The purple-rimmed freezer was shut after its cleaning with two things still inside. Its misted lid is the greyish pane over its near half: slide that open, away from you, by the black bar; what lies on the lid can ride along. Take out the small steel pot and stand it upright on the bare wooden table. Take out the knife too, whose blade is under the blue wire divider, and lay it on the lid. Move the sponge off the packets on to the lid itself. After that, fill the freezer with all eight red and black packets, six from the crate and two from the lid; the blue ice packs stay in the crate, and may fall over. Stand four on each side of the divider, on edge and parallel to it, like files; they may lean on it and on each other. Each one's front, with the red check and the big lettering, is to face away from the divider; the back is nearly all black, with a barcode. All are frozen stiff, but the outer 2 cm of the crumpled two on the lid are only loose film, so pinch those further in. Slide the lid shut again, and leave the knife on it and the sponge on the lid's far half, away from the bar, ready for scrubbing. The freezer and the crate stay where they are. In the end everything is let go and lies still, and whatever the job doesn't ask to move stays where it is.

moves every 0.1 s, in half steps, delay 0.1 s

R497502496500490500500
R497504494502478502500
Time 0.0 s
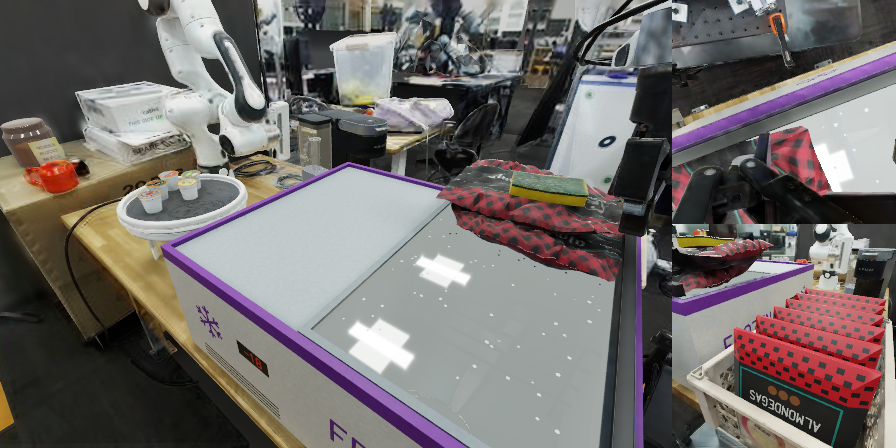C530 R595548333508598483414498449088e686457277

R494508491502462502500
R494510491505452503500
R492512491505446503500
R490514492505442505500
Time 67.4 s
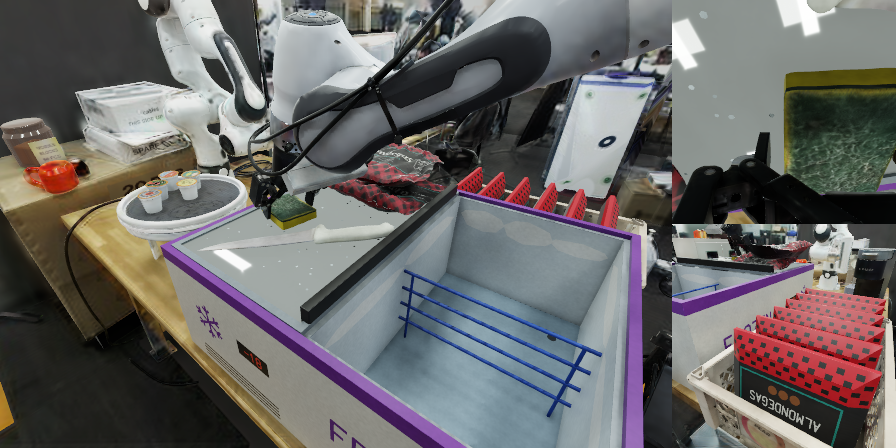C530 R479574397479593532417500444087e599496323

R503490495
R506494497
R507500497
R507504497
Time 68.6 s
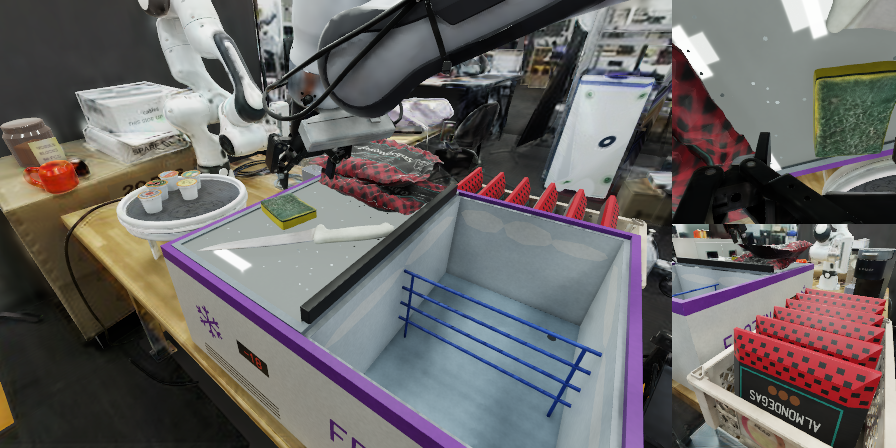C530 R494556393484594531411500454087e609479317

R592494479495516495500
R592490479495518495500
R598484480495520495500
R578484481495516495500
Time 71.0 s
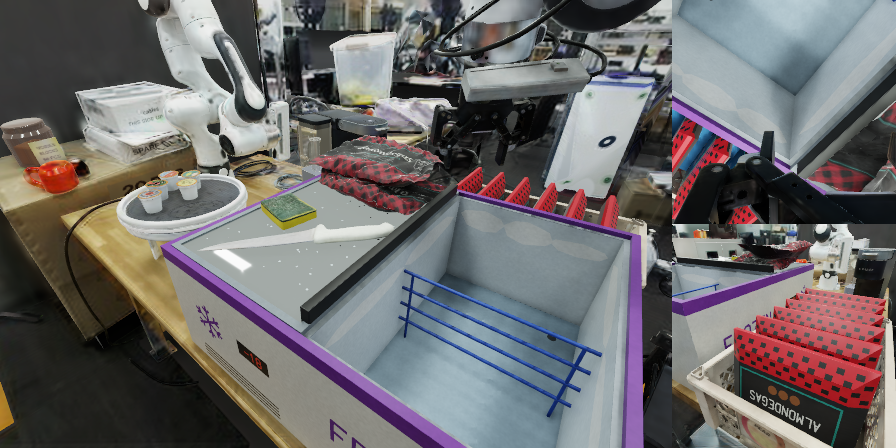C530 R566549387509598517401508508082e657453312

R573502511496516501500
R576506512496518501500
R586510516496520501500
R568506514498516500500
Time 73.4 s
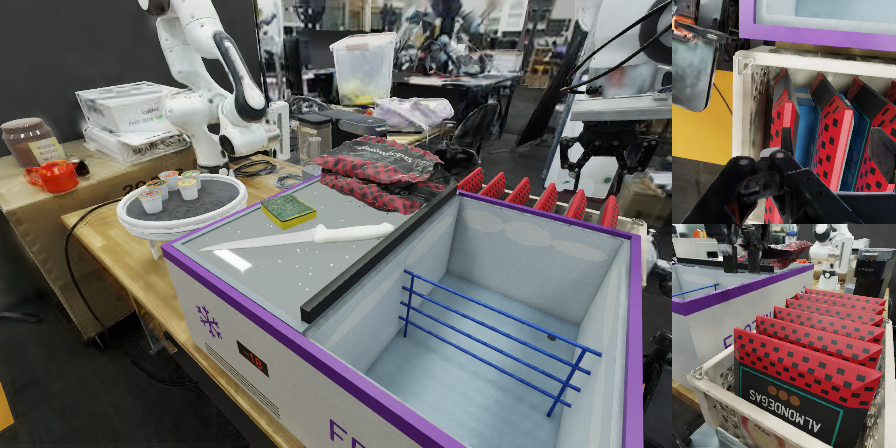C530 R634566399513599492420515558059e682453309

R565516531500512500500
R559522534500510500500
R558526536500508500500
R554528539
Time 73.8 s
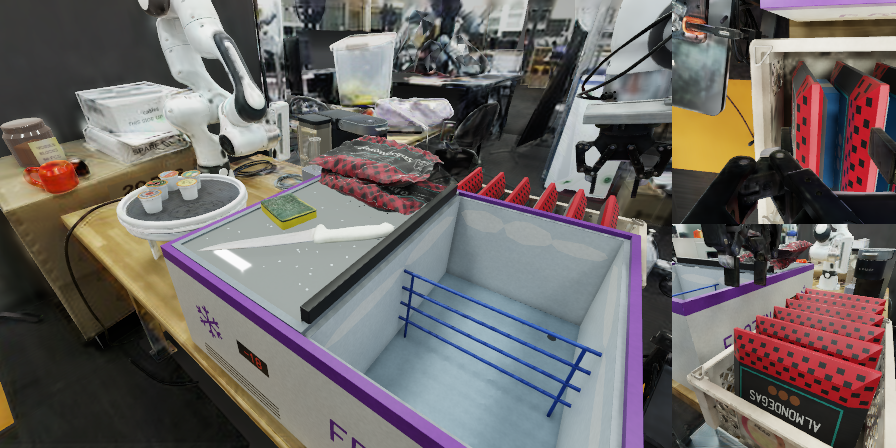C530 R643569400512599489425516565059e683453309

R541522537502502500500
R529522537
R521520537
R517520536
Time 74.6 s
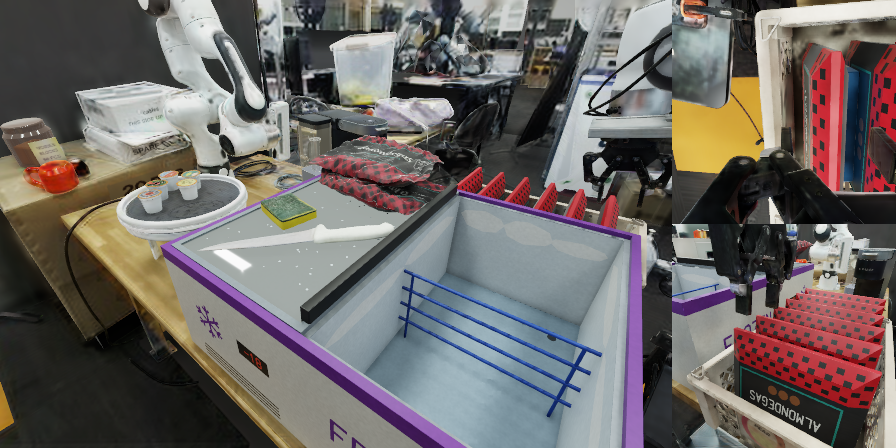C530 R650575403513598488427517566059e679453312

R508512531502498502500
R505506528
R503502526
R501498526
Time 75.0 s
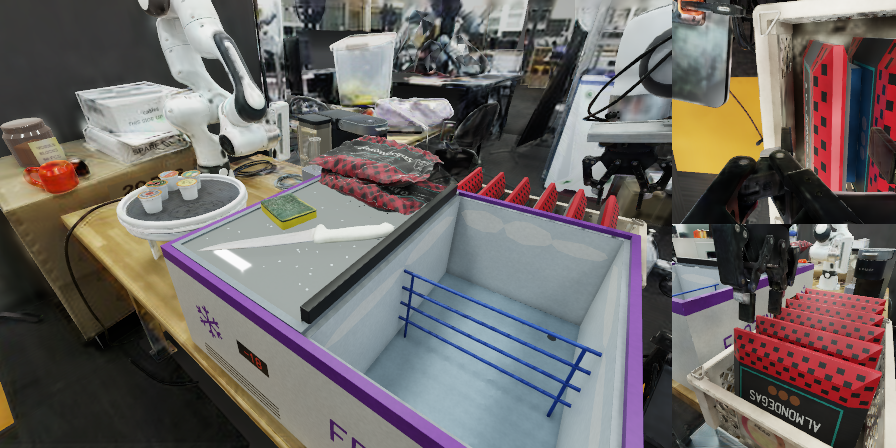C530 R651577404513598488427518566059e677453313

R501496526
R501496526
R502496524
R503496518
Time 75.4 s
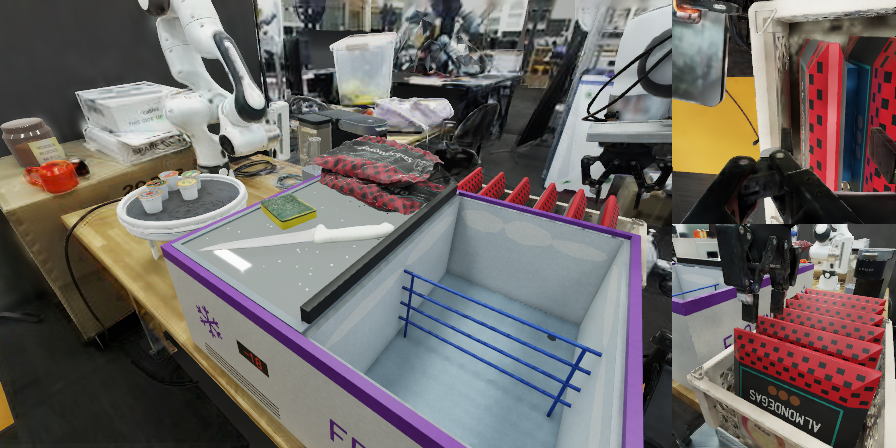C530 R650577406512599489427516566059e676453314

R504498511
R503500506
R500500500
hold
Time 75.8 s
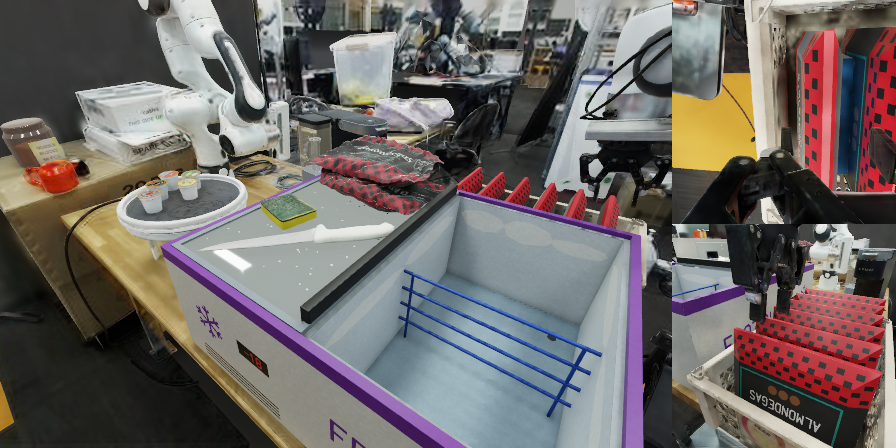C530 R651577407512599489426516566059e675453314

hold
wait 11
R514520512
R529542525500498500500
R539566533
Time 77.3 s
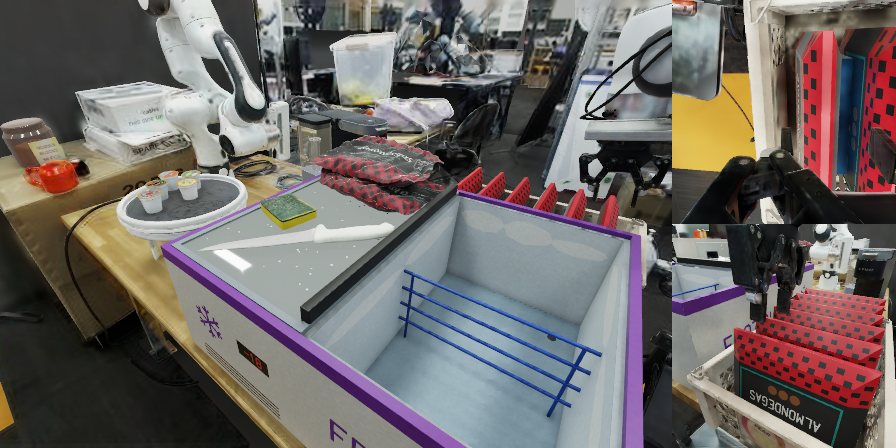C530 R651578408511599490426515566059e673453316

R545578536
R545578534499496494500
R538566530500494492500
R533556526500494492500
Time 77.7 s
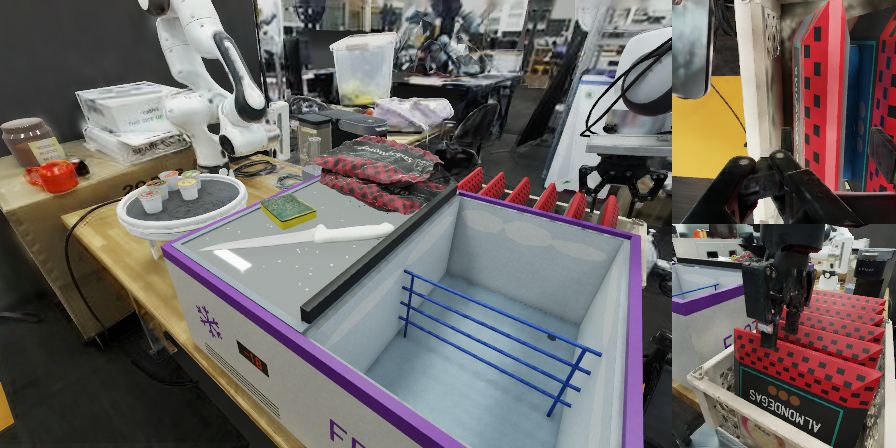C530 R655587411509599489426514565059e665454320

R529546523501496494500
R526538520501498494500
R524530518
R519526517
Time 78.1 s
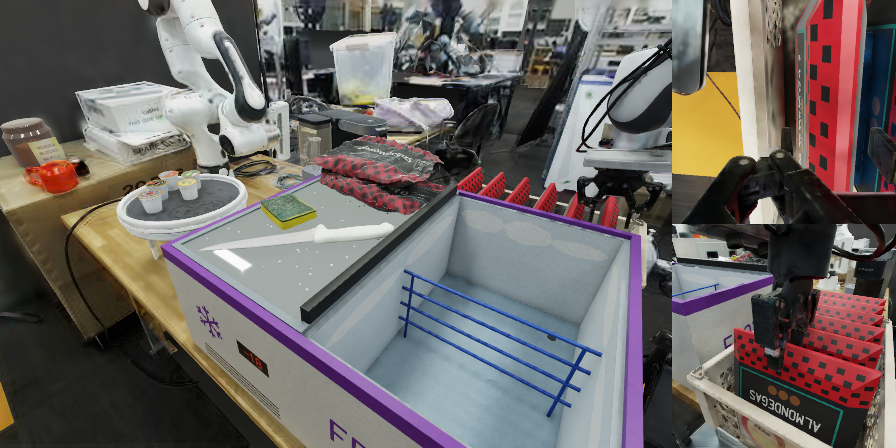C530 R658593412510599489426515565059e658456325

R515524515
R513524514
R510524512
R508520511
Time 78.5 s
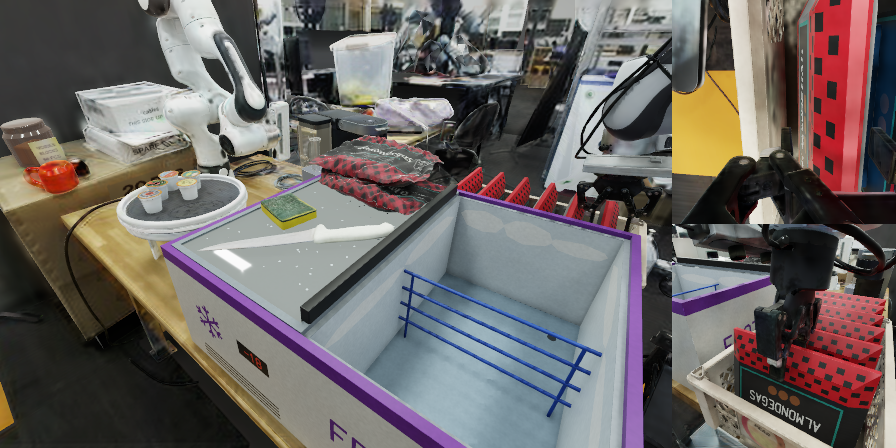C530 R659596412511599489426515565059e655457326

R508516511
R508510511
R506508511
R506508511
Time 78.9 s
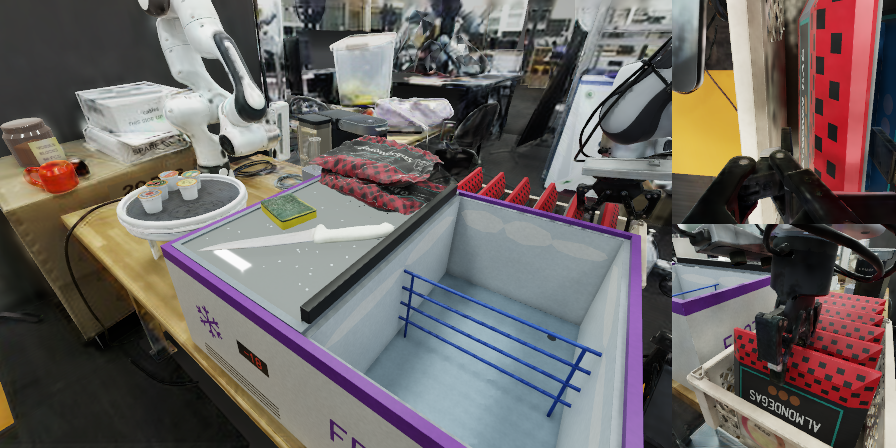C530 R659597412511599489426515565059e654457327

R506508511502496498460
R506508509502496498460
R503506507500498498460
R503502506500498498460
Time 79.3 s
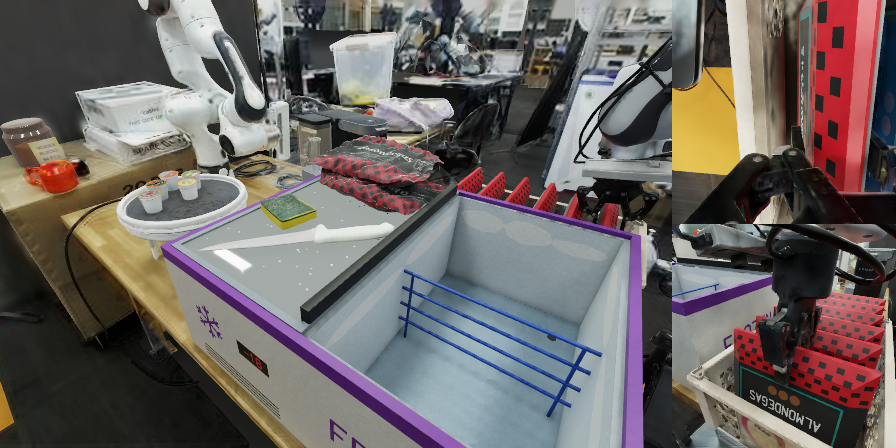C530 R660598413512599490425515564036e653458328

R503498504500500498464
R503498504500500500464
R503498504500500500464
R503498504
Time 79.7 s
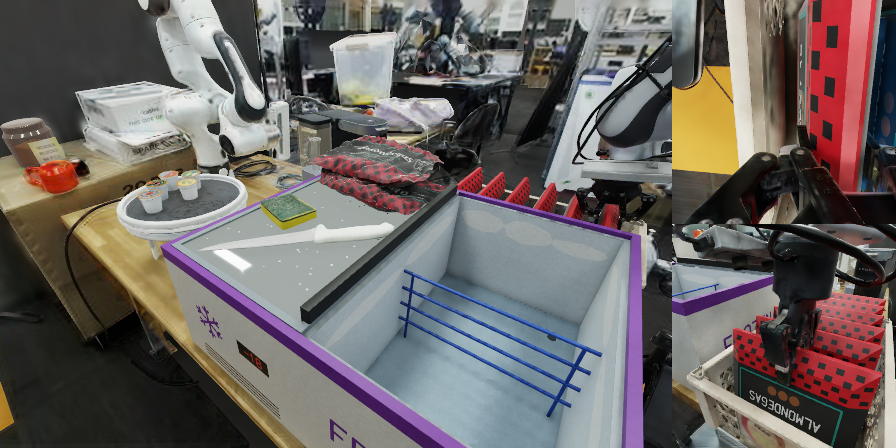C530 R660598413512599490425516564036e653458328

R503498504
R503498504
R503498504
R503498504
R503498504
R503498504
R503498504
R503498504
R503498504
R503498504
R503498504
R499470506
R496440509
R490392514
R483348517
R480360514
R479346508501502508490
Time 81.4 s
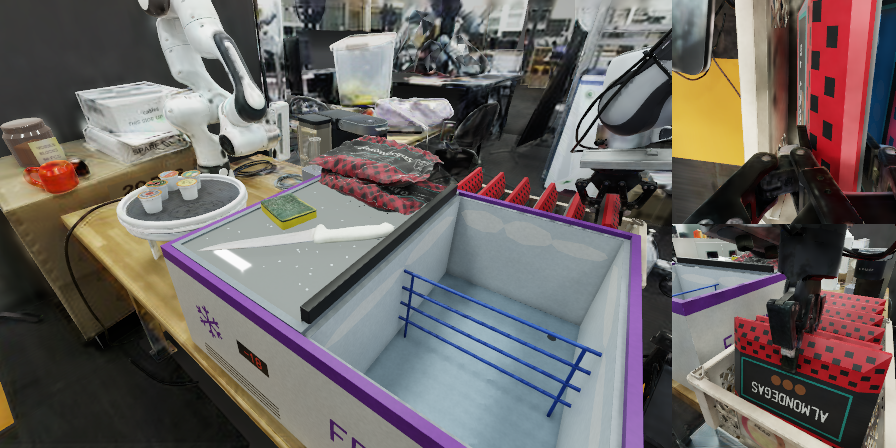C530 R659587416515598489424519562036e658456325

R479338506501500508490
R471320499501488506490
R477356496503490504490
R473350489503484504490
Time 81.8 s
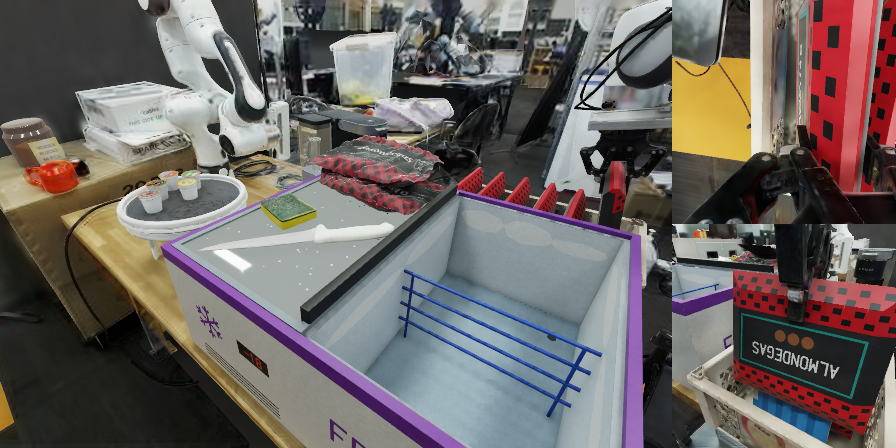C530 R655569418514599490420517558036e669453318

R474348478502472502490
R468332471502462502490
R478364478502470502490
R474366470503466504490e572506452
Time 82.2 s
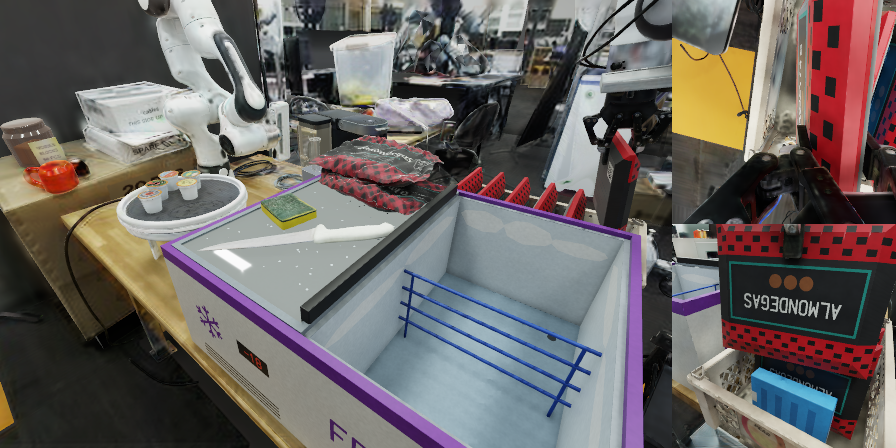C530 R649552415514599492412516545036e678453312

R473368462502458502490
R458370447502450500490
R444368437502448500490
R443388433502452500490
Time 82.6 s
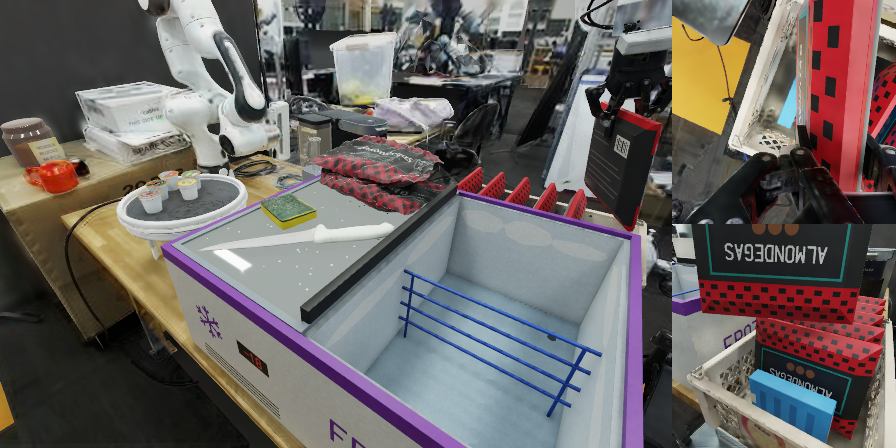C530 R640538409515599495404516524036e684453307

R447406435504458499490
R454422437504462499490
R475438456504472499490
R475446456504472499490
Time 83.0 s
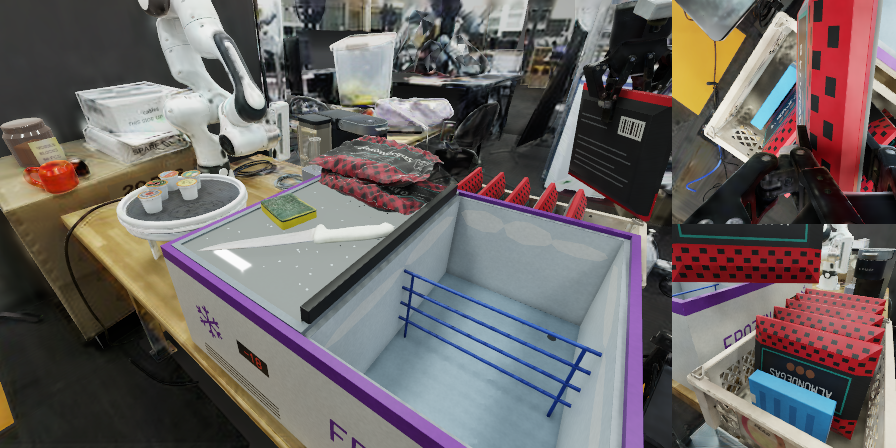C530 R628530400515599497401515504036e688454304

R471450453504470499490
R461450444504468499490
R473454454504476501490
R469458453504474501490
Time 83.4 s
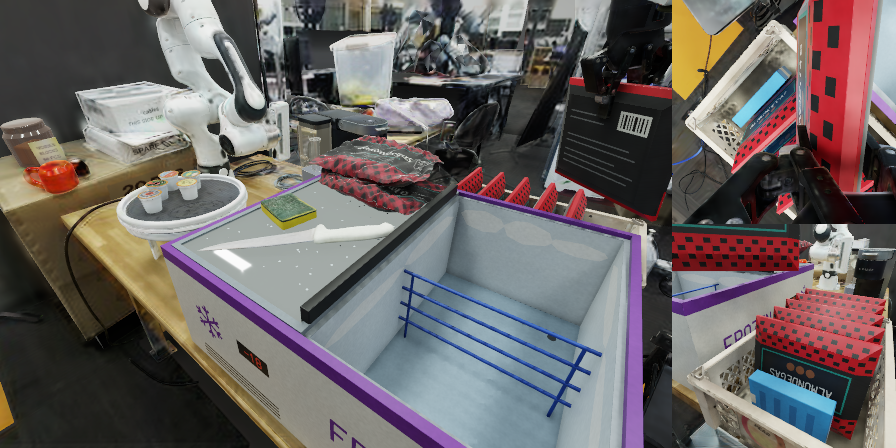C530 R620527393516599500402515489036e689454303

R464460450504472501490
R455462443502468502490
R467464453502476502490
R463468452502474502490e519506492
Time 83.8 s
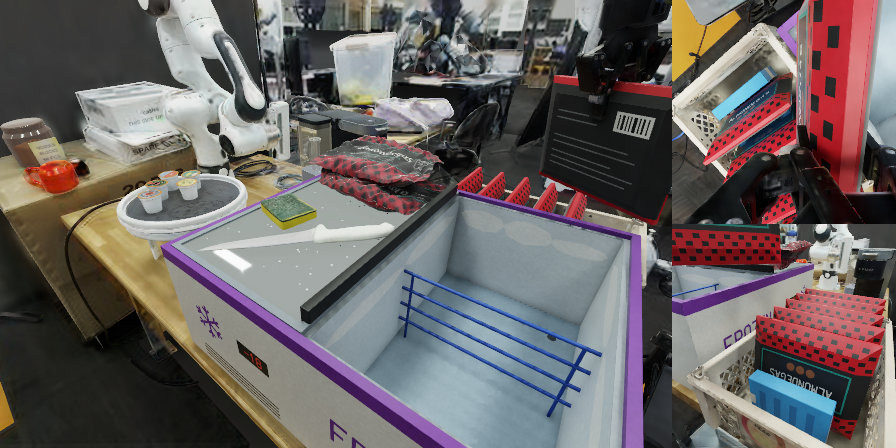C530 R611526386516599503404516475036e689454303

R460470450501472504490e515504493
R449472444501470504490
R460472459503476504490
R452474460503476506490
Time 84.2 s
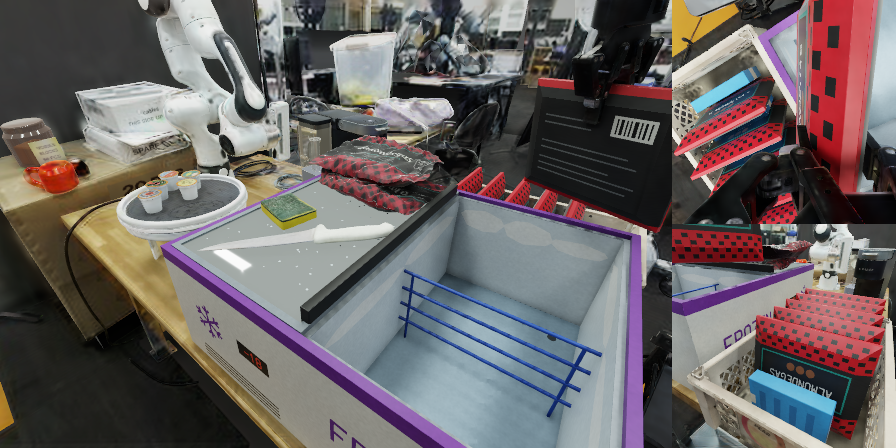C530 R603526378516599504409516462036e688454303

R446476461503472506490
R435478457503470506490
R447478469503476506490
R445478468503476506490
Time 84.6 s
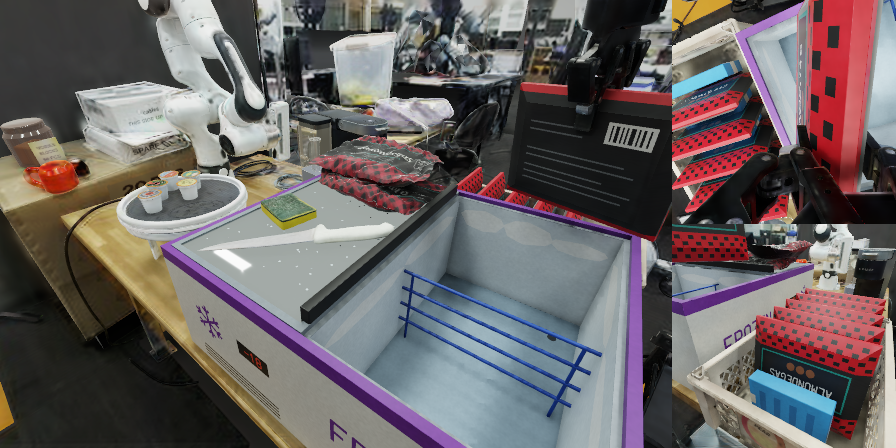C530 R594527370515599506415515449036e687454304

R441476466503472506490
R433476460503470506490
R445472468503476506490
R443476468503476506490
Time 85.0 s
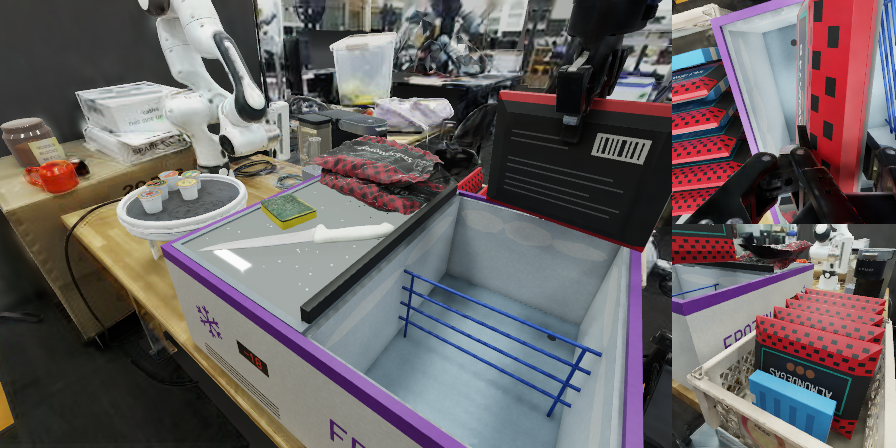C530 R585529363513599508423515438036e684453305

R439478469503474506490
R430482464503470506490
R444478474503478506490
R452498481503482504490
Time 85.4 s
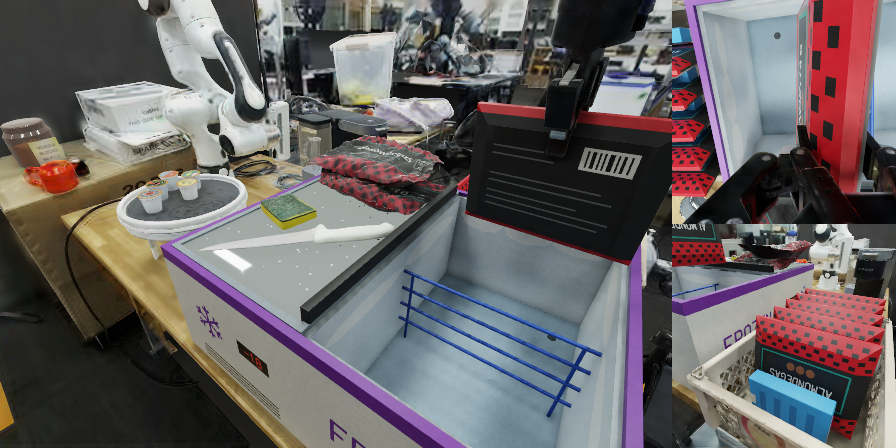C530 R576532357512599509433515428036e679452306

R459516487503484504490
R466522492503486506490
R479540496503492506490
R490550500501496506490
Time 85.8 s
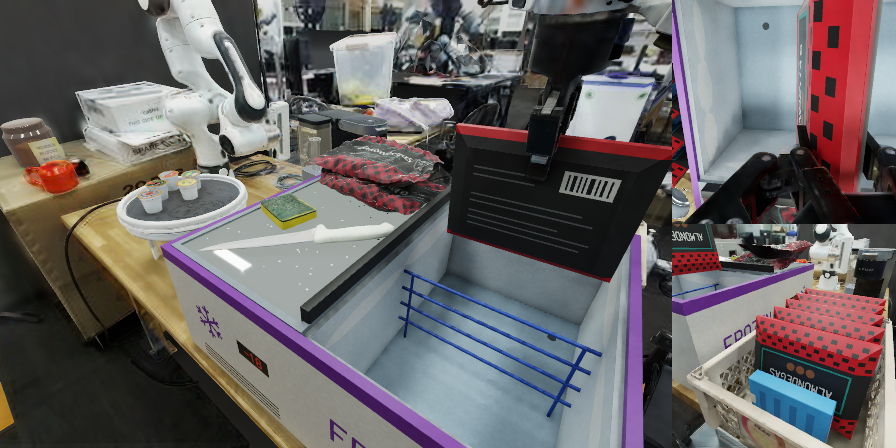C530 R571540354512599510438515423036e675452306

R496544503501498506490
R501548506501500506490
R502552510501500508490
R502546510501502508490
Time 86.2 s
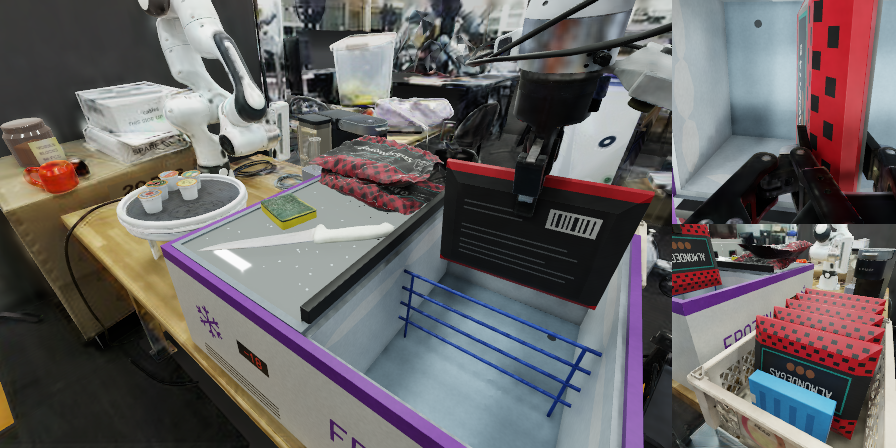C530 R570553353512599510439515422036e671452307

R502550510503502507490e495500497
R500552510503502506490
R498546511503502506490
R498550509503502506490
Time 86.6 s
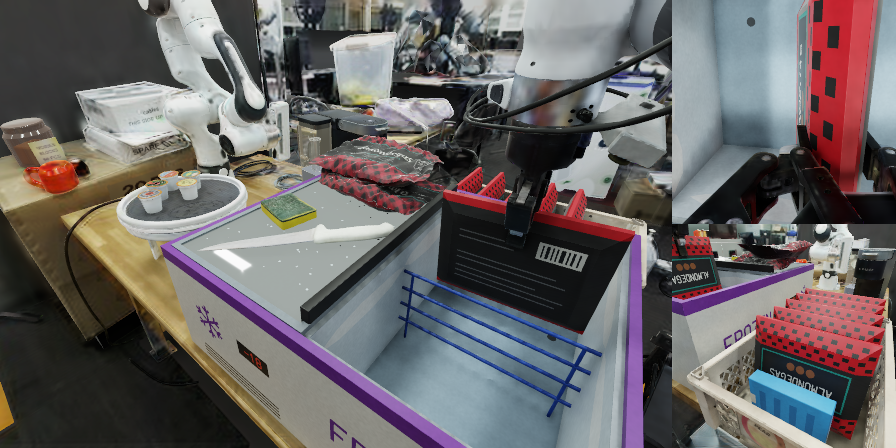C530 R571566353512599510439515422036e666452307

R495554507503502506490
R495546505503502507490
R493548505503502507490
R493542505501502508490
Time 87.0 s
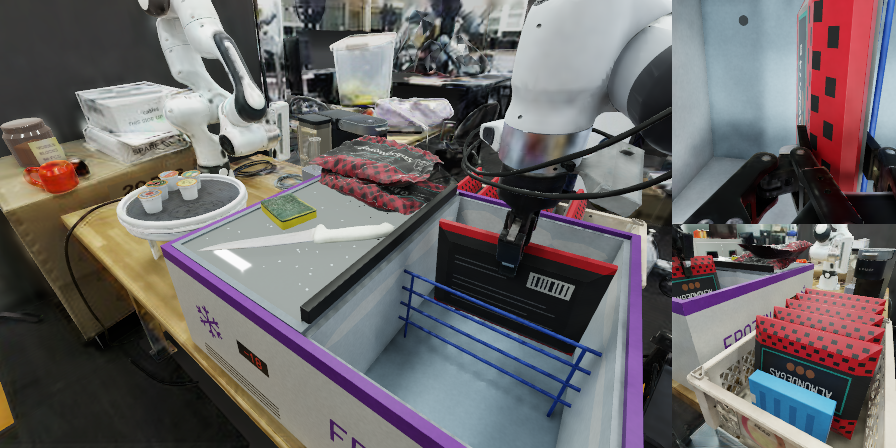C530 R571578353511599510440515421036e659452308

R493536507501504506490
R493522507503504506490
R492512510503504506490
R490504510503504507490
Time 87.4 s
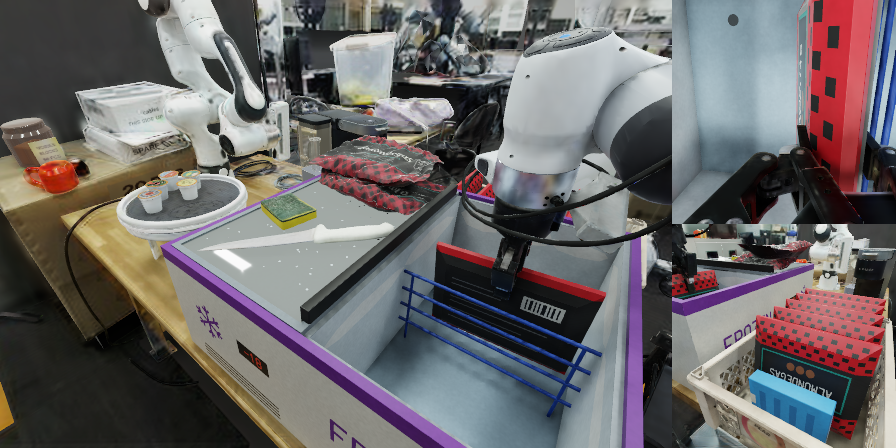C530 R572588353512599510440515421036e653453309

R490498510503504507490
R491494508503504507490
R491490508501504508490
R493482507501504508490
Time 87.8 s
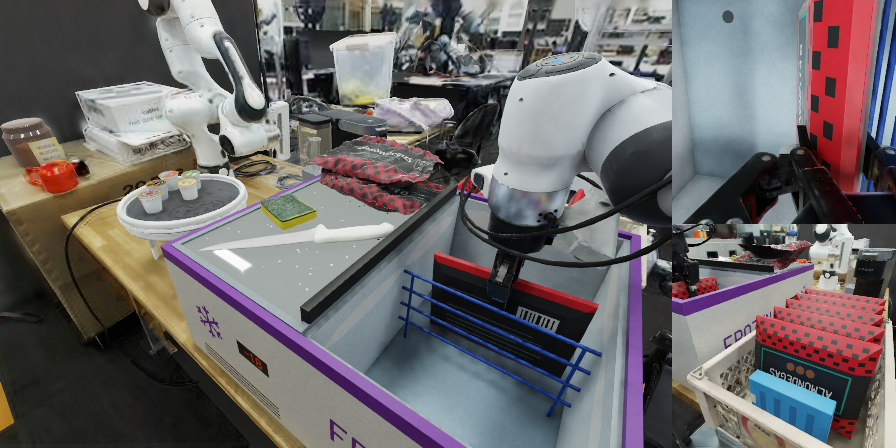C530 R571593353512599510440515421036e650454309

R493480507501504508490
R493484507503504506490
R493490507503504506490
R493490507503502506490
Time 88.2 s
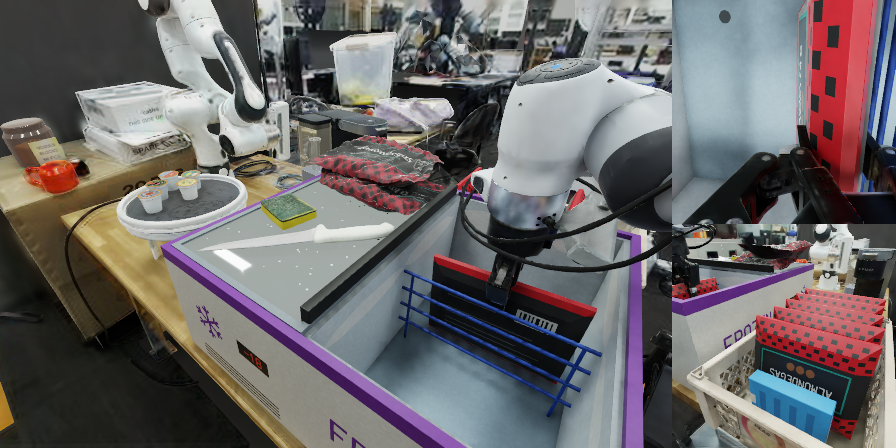C530 R571593353511599510440515422036e649454309

R493490507503502506490
R494488509503504506490
R494486509503504506490
R494486509503504506490
R494486509503504506490
R494486509503504506490
R494486509503504506490
R494486509503504506490
R494486509503504506514
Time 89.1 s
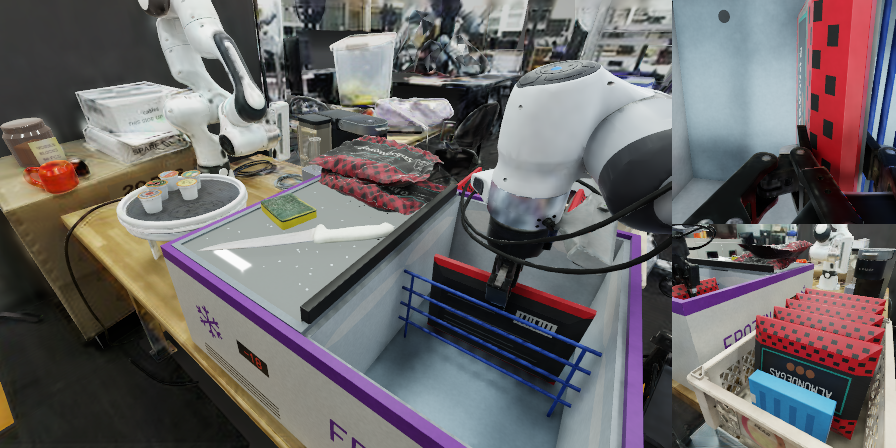C530 R571594353511599510440515422036e649454309

R494486509503504506513
R494486509503504506513
R496486509503504504506
R496488503
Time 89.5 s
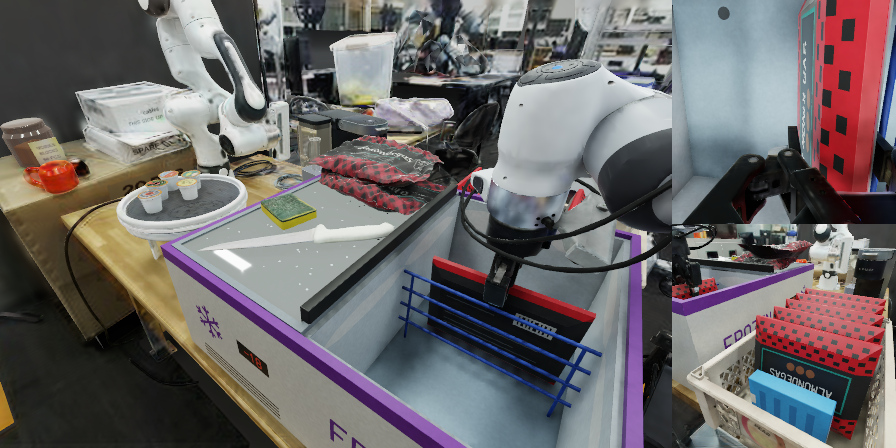C530 R571593354510599510439514422050e649454309

R500488500
R502490500
R504492499
R504496499
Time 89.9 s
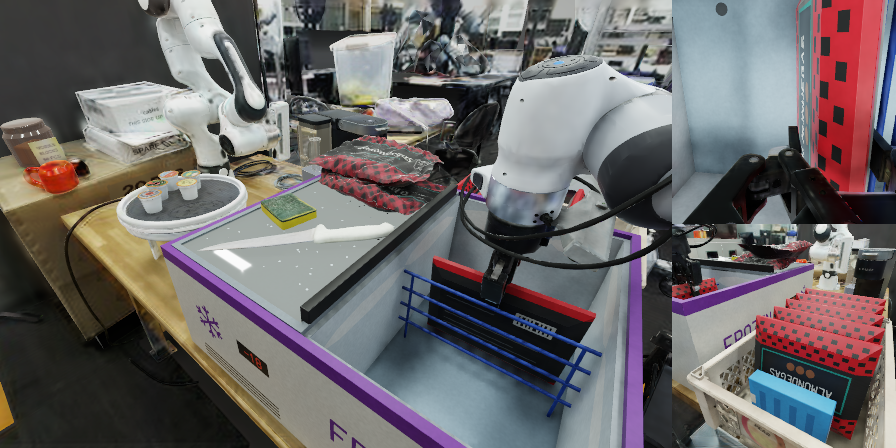C530 R570592354509599511438514423049e649454309

R506498499
R508500499
R506478491
R507454484
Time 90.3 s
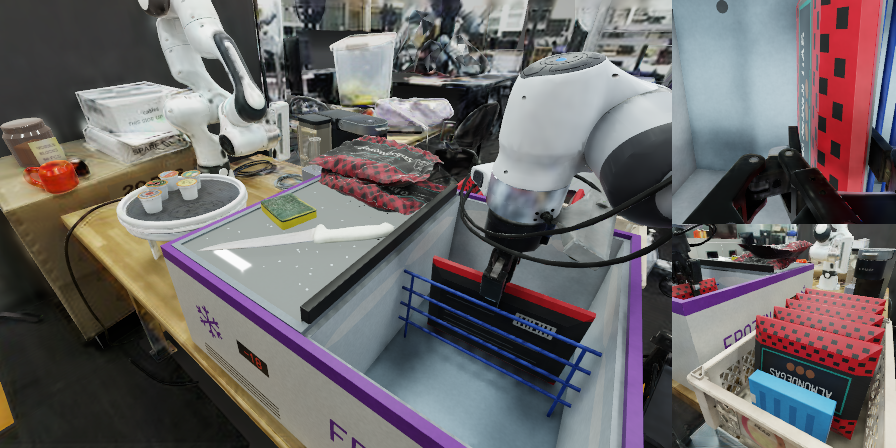C530 R570591355509599511438514423049e651454309

R505422481
R503398483
R512382500498508500500
R523374514498516500500
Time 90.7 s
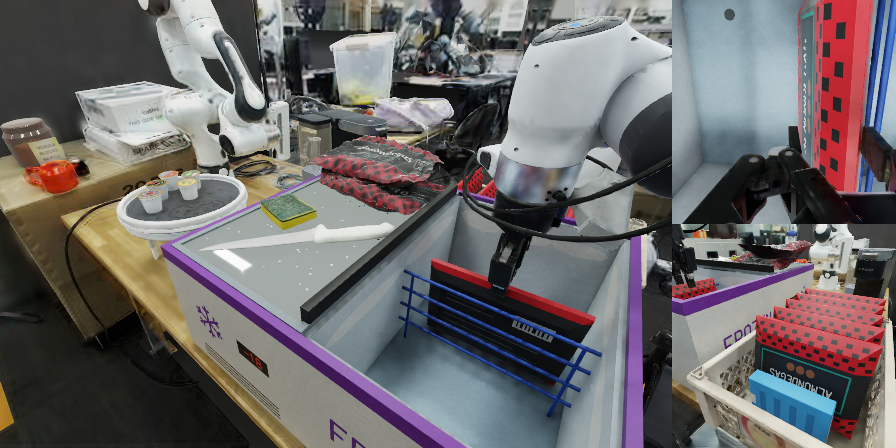C530 R570580353509599511437514423049e659452308

R543408537500528500500
R559444554500538500500
R549480544500532498500
R551498545500534498500
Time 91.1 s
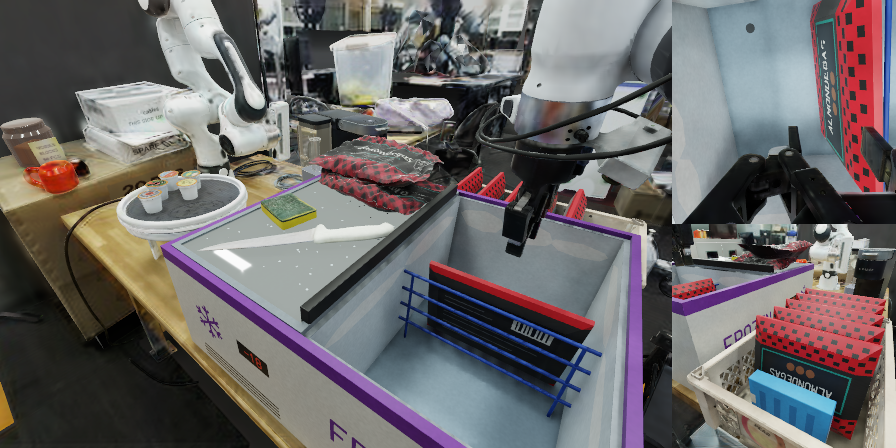C530 R577567359510599509426513434049e669452307

R555504547499540496500
R543504537500530498500
R551502543500534498500
R556500549500540498500
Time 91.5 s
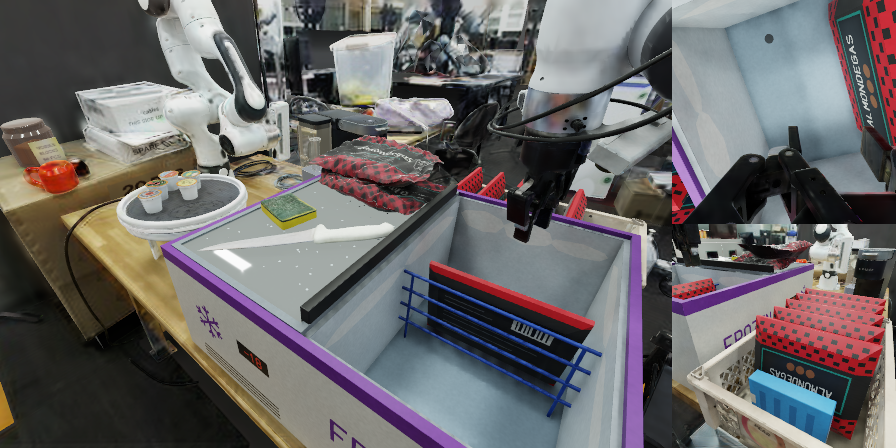C530 R584567366512599508415514448049e671452308

R545500536500532498500
R550498541500534498500
R555498547500538498500
R543498537500530498500
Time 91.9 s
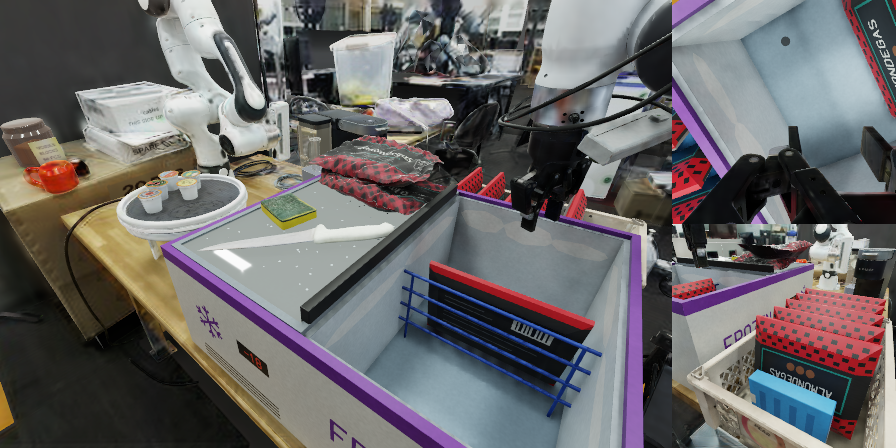C530 R592567373514599505407515466049e673452308

R549498544500534498500
R554496549500540498500
R542496539500532498500
R547494546500534498500
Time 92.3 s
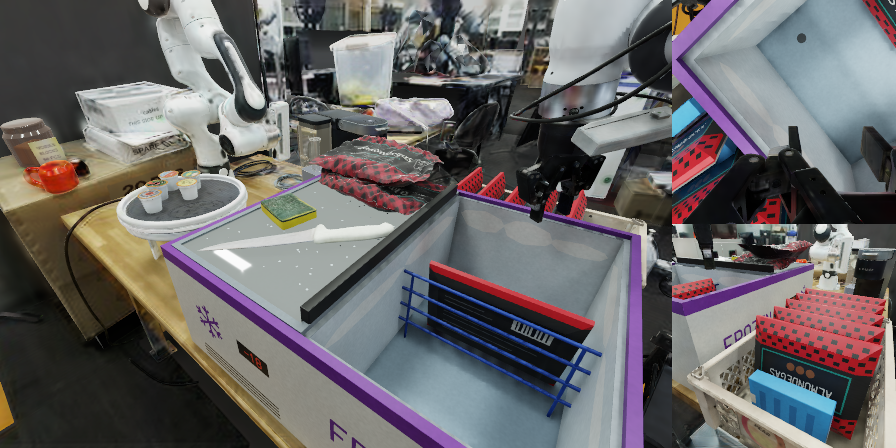C530 R600567380514599503402515483049e674452308

R551494554500540498500
R539496544498530498500
R544496551498534498500
R549500554498540498500
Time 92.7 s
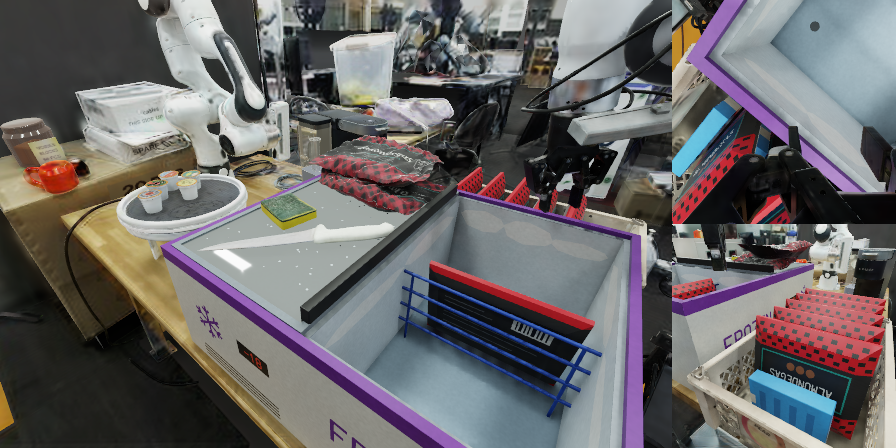C530 R607567386514599501401514500049e675452308

R535500544497532496500
R540504552497536496500
R543506557497540496500
R531506547495532497500
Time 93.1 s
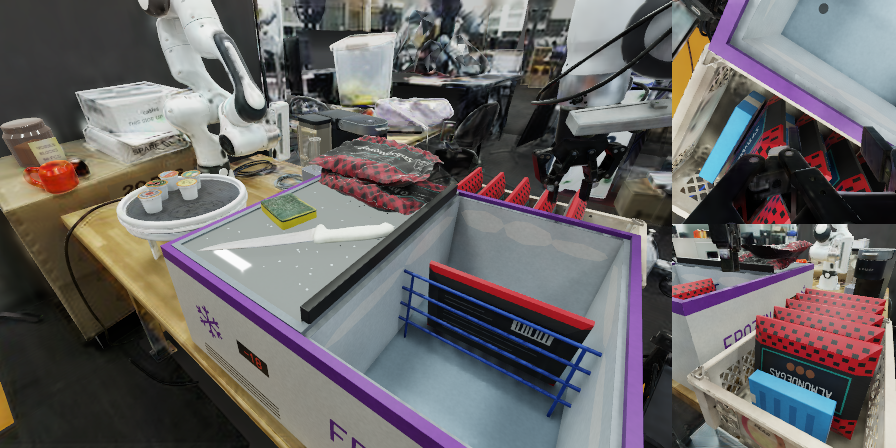C530 R615566393514599499403514519049e675452309

R536508552495536497505
R541508555496542499500
R529508545496534499500
R536508552496536499500
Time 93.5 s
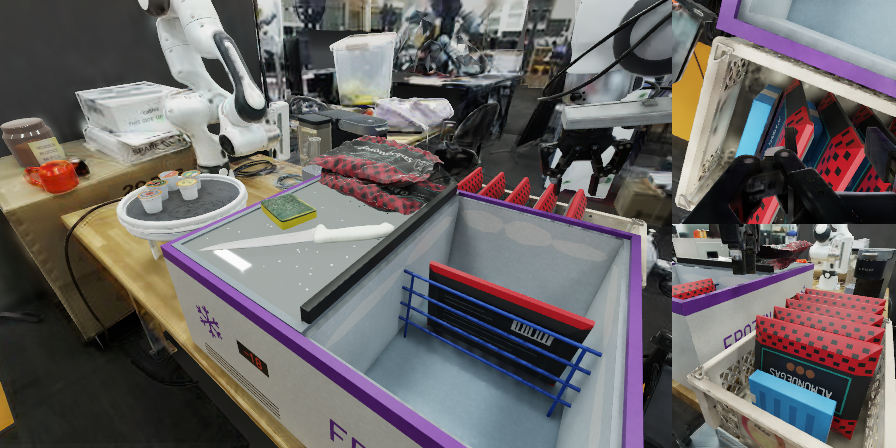C530 R623567400514599496408514537054e673452310

R541508557496542499500
R529506547496534499500
R530516549494530499500
R525524548494526499500
